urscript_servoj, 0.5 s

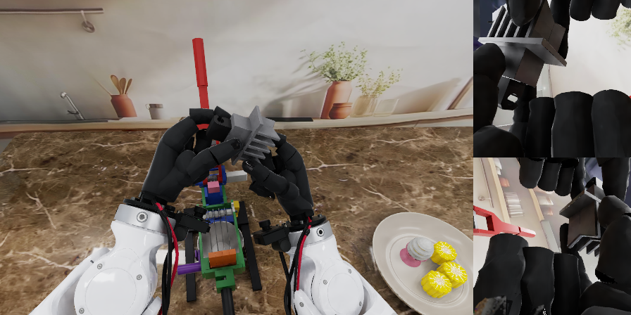R joints -86 -75 59 -91 19 -37 -7, 439 -23 340, -6 55 84, -99 -11 0, 35, tips 0 -124 202, 12 -168 193, -25 -133 94, -8 -135 88, 8 -125 80. L joints 87 -68 -56 -111 3 -6 25, 438 -5 379, 8 -83 55, 100 9 0, 23, tips -6 132 199, 2 160 189, -23 131 94, -13 128 84, 4 124 76. Camera 160 -10 625, 69 0 -73, 0 -100 0
servoj([-1.5075, -1.3084, 1.0373, -1.5923, 0.3308, -0.6543, -0.1279]) # right
rq_move(164) # right
set_thumb([0.000, -0.124, 0.202]) # right
set_index([0.012, -0.168, 0.193]) # right
set_middle([-0.025, -0.133, 0.094]) # right
set_ring([-0.008, -0.135, 0.088]) # right
set_little([0.008, -0.125, 0.080]) # right
servoj([1.5167, -1.1813, -0.9692, -1.9296, 0.0538, -0.1000, 0.4388]) # left
rq_move(193) # left
set_thumb([-0.006, 0.132, 0.199]) # left
set_index([0.002, 0.160, 0.189]) # left
set_middle([-0.023, 0.131, 0.094]) # left
set_ring([-0.013, 0.128, 0.084]) # left
set_little([0.004, 0.124, 0.076]) # left

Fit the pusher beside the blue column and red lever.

servoj([-1.5056, -1.3057, 1.0385, -1.5924, 0.3358, -0.6563, -0.1301]) # right
rq_move(255) # right
servoj([1.5299, -1.1679, -0.9776, -1.9216, 0.0501, -0.1263, 0.4424]) # left
rq_move(155) # left
set_thumb([-0.013, 0.126, 0.201]) # left
set_index([-0.001, 0.167, 0.193]) # left
